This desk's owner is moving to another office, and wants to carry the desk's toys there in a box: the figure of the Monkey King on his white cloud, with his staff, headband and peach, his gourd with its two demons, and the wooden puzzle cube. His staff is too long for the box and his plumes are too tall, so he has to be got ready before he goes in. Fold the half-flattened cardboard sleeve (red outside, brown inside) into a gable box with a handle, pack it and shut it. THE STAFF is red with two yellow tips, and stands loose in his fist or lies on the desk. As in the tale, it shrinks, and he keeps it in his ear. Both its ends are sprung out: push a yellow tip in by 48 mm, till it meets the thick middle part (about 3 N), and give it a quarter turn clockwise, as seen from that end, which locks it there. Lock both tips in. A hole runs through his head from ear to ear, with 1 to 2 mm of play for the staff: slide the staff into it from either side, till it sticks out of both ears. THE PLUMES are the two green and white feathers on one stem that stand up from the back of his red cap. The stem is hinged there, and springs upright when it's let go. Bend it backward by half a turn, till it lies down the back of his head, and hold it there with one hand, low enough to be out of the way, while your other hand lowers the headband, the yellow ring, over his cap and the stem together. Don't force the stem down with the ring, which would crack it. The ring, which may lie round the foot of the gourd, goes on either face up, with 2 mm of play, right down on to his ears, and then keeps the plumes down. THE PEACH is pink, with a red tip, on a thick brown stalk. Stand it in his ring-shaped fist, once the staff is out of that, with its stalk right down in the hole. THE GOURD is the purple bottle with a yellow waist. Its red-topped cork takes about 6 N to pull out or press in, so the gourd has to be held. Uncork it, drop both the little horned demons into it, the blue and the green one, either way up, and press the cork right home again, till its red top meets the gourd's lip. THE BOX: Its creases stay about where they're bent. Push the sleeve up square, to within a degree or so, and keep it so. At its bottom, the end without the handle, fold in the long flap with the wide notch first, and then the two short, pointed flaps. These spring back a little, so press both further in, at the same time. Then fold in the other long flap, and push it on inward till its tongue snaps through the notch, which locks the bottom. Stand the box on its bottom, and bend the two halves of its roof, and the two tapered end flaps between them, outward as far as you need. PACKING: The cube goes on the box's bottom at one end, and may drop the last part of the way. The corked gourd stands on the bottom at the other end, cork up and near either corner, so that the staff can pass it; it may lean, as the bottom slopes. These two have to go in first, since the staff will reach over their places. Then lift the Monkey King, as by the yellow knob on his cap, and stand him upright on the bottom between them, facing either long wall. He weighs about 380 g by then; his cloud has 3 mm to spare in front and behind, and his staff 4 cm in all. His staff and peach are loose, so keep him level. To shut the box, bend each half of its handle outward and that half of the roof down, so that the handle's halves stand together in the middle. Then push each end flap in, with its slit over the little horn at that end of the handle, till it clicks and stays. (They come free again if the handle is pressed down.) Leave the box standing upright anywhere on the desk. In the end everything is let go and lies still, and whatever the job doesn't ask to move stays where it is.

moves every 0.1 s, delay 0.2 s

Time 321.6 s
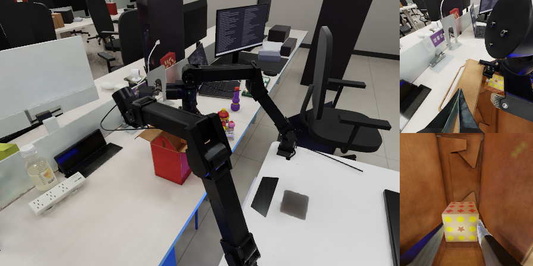C537 R490642444496600495411498546056 L457616435509549587599501489000

R502499500
R502499500
hold
hold
hold
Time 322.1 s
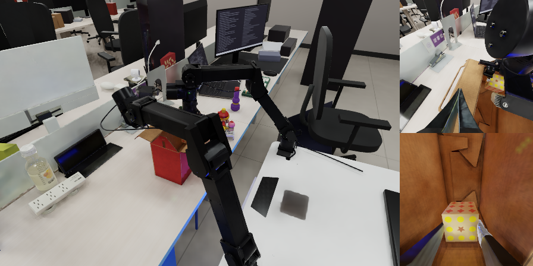C537 R491642444497600495411499545056 L457616435509549587599501489000

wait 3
R500500500500500500514
R500500500500500500509
R500500500500500500508
hold
R499482496499500505500
